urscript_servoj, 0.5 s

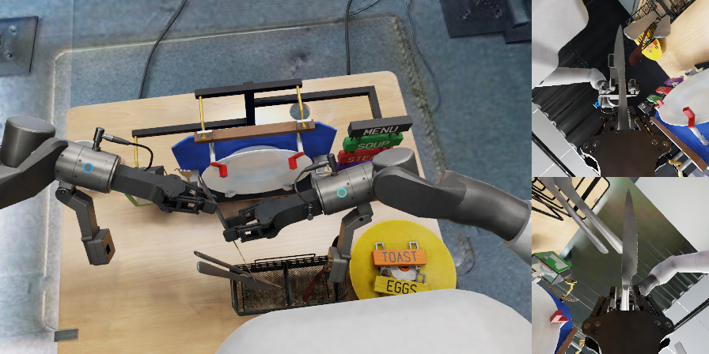R joints 35 47 -62 -112 -95 -35 -27, 267 71 264, -13 97 -20, -68 6 73, 28. L joints -79 65 99 -97 97 -36 67, 301 99 294, -31 -90 -31, 66 3 -75, 16. Camera 96 43 912, 36 -5 -93, -13 -99 0
servoj([0.6077, 0.8211, -1.0835, -1.9505, -1.6506, -0.6144, -0.4737]) # right
rq_move(158) # right
servoj([-1.3787, 1.1376, 1.7363, -1.6856, 1.7010, -0.6258, 1.1660]) # left
rq_move(199) # left

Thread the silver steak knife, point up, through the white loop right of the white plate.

servoj([0.6030, 0.7997, -1.0920, -1.9329, -1.6564, -0.6025, -0.4842]) # right
rq_move(255) # right
rq_move(255) # left
